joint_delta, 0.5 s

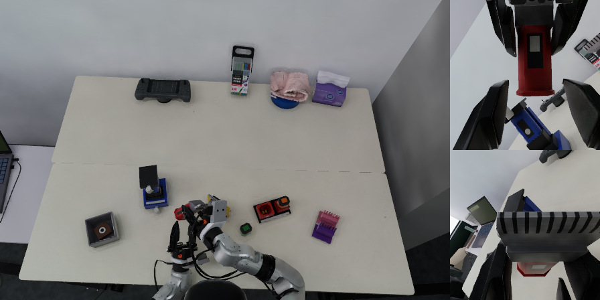R joints -54 -21 45 -18 92 8 -52, 326 90 187, 74 61 -26, 34 -69 -64, 40. L joints -7 25 -37 -4 38 1 57, 289 107 147, 86 -6 51, 34 -68 -65, 49. Camera 26 -6 1099, 47 1 -88, 4 -100 1

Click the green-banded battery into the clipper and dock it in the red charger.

R587264346374537538614460 L436605463486628541396501
